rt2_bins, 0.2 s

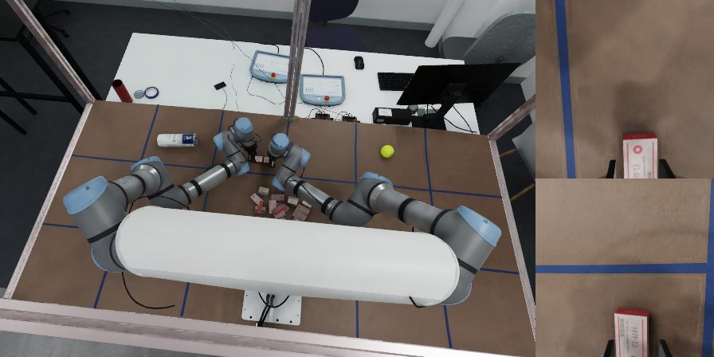R 677 69 39, 19 14 -97, -98 2 -19, 49. L 684 162 36, 0 -14 -99, 100 -2 0, 47. Camera -162 29 1573, 43 3 -90, 9 -100 1

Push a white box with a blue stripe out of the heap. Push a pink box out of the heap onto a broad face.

0 112 112 137 131 130 146 66 108 127 139 119 128 127 118
